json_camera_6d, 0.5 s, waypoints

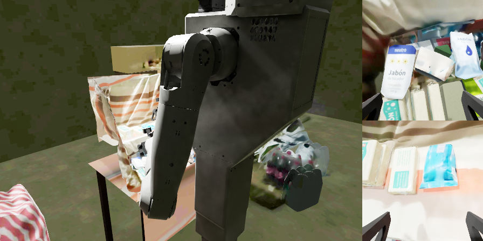R -157 -13 1571, -61 54 58, 67 -4 74, 87. L -177 166 1297, -32 39 86, 88 -22 42, 89. Base. Head 0 54. Camera 644, 0 -94 -34
{"right": {"position": [-0.157, -0.013, 1.571], "rotation": [-0.428, -0.839, 0.337, 0.670, -0.044, 0.741], "gripper": 0.087}, "left": {"position": [-0.177, 0.166, 1.297], "rotation": [-0.355, -0.894, 0.274, 0.879, -0.219, 0.424], "gripper": 0.089}, "base": [0.000, 0.000, 0.000], "head": [0.000, 0.947]}

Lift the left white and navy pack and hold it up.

{"right": {"position": [-0.157, -0.013, 1.571], "rotation": [-0.428, -0.840, 0.335, 0.669, -0.045, 0.742], "gripper": 0.088}, "left": {"position": [-0.209, 0.201, 1.304], "rotation": [-0.236, -0.871, 0.431, 0.896, -0.023, 0.443], "gripper": 0.089}, "base": [0.000, 0.000, 0.000], "head": [0.000, 0.947]}
